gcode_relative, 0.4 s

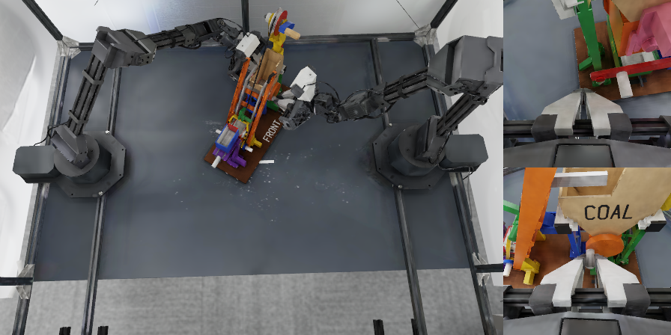R 159 -91 91, 46 73 -50, 84 -54 -1, 12. L 297 -48 21, -36 -67 -65, -77 61 -20, 1. Camera -319 -13 968, 30 1 -95, -2 -100 -1

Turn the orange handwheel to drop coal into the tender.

T1 G91 G1 X4.9 Y-2.6 Z10.4 A0.0 B0.0 C0.0 S0.0
T2 G91 G1 X0.2 Y-0.3 Z0.6 A0.0 B0.0 C0.0 S0.9
